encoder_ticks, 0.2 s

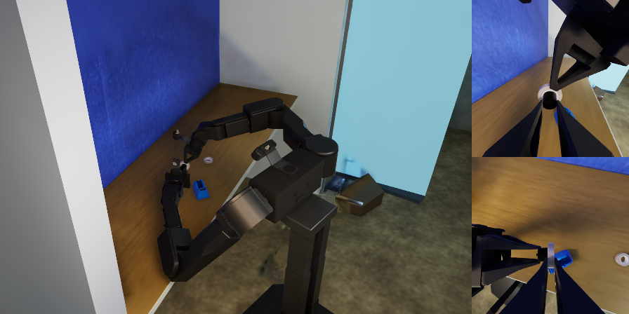R joints -89 25 94 -90 -96 -29 55, 657 -35 186, 35 31 -88, 57 -82 -6, 10. L joints 33 -17 -32 86 39 -24 -23, 647 -2 161, 57 -82 -7, -82 -57 0, 22. Torso joints 102. Base. Camera -512 926 1230, 56 -61 -56, -74 -68 0
1036,2337,3116,1026,961,1718,2673,10,2429,1853,1690,3031,2492,1778,1789,22,102,0,0,2048

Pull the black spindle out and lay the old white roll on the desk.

1036,2337,3116,1026,961,1718,2673,0,2418,1834,1698,3051,2509,1771,1781,0,102,0,0,2048
